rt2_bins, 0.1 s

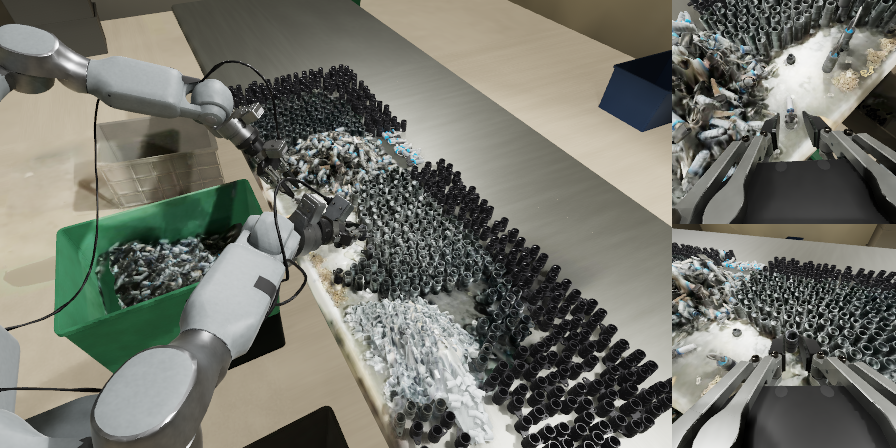R 767 66 77, 77 28 -57, 34 -94 0, 20. L 684 294 44, 46 -35 -81, -64 -77 -3, 31. Camera 447 -501 765, 29 63 -72, 91 -42 0

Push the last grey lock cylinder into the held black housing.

0 128 128 128 128 128 128 255 127 129 126 126 131 129 174
